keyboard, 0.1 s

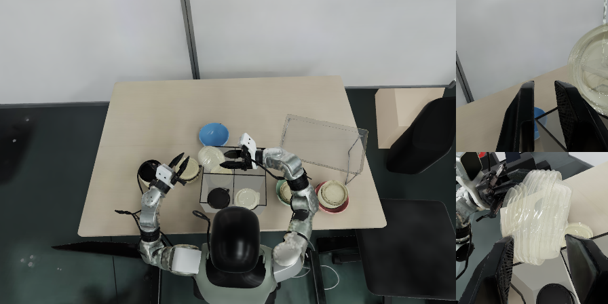R -18 799 433, -96 27 10, 19 32 93, 42. L -149 801 447, 55 -18 81, 83 13 -54, 17. Camera 1078, -1 86 50, 100 1 0

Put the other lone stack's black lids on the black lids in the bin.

R> d4 f1 s2 i2 q1 l3 x42 L> a10 f7 w3 k2 q1 j1
